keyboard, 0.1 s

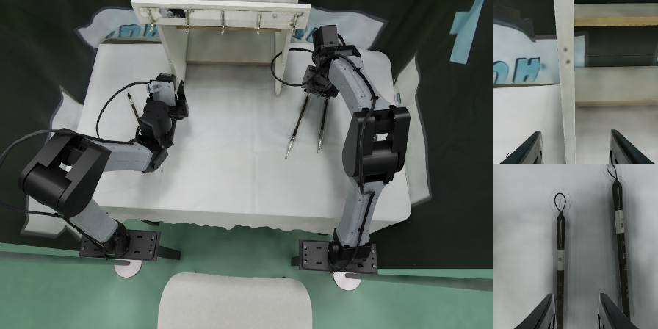R 218 800 514, 7 95 29, 95 3 -32, 30. L -203 740 490, 4 17 98, 100 0 -4, 46. Camera 871, 1 95 32, 100 -1 0

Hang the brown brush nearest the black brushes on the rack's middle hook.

R> a1 f3 w1 x1 L> x1
